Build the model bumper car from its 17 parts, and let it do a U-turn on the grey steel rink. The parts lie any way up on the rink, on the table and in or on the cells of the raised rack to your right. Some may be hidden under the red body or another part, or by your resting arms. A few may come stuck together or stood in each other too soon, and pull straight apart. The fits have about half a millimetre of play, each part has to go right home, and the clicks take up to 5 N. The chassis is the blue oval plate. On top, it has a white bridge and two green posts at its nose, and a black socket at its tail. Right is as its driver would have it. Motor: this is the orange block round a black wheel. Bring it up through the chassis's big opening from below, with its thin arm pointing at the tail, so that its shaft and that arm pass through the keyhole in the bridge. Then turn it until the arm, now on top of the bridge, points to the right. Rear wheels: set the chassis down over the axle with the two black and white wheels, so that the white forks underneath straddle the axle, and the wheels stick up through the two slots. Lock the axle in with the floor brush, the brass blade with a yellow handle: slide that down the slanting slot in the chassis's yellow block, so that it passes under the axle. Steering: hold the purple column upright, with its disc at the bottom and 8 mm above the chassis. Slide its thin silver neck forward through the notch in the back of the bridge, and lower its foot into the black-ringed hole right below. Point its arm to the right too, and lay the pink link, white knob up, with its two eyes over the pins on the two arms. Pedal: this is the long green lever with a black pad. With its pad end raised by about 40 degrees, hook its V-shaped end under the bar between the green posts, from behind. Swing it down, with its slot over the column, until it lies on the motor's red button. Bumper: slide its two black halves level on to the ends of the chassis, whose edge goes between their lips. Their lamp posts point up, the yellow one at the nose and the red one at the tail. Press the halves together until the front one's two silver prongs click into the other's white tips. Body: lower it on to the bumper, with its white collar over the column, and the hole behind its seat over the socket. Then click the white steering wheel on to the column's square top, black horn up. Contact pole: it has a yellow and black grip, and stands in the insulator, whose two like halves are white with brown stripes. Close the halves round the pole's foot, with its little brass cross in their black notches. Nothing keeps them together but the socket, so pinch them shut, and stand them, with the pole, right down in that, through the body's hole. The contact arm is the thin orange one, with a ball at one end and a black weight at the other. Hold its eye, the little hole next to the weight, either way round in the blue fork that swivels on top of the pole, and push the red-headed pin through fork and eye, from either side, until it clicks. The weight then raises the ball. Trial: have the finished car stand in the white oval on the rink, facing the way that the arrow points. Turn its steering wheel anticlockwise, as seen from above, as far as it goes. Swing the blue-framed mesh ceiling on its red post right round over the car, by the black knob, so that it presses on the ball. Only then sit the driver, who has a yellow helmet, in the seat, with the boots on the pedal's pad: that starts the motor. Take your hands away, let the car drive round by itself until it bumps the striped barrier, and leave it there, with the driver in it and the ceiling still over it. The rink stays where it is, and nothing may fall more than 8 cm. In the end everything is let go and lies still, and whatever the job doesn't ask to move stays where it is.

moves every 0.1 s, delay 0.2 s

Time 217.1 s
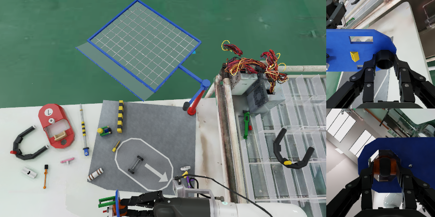C570 R479661233402517505508566426036e600627181 L478687204586534538507566425029e381602147

hold
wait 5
R499500499495500499490 L498502502504501501490
R499501499488500498490 L496506505507503502490
R500500500486500498490 L496506508508503502490
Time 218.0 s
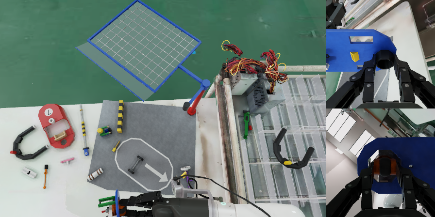C570 R478662232402518504508563423036e600627181 L477688205586534538506568426029e381603148

R500499500487501499490 L496505509509503503490
R500499500487501499490 L496505509509504503490
R500499499486501499490 L497506509509504502490
R500498500486500499490 L497504510509504502490
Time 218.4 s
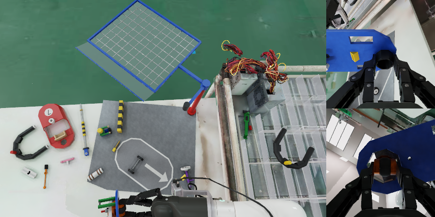C570 R478663232402520501508546412036e599624184 L475691207586534538499575434029e383608149

R500499499486500500490 L497504509509503502490
R499498500486500500490 L496503510510503502490
R500499500486500500490 L497503510509504502490
R500498500486500500490 L497503510509504502490
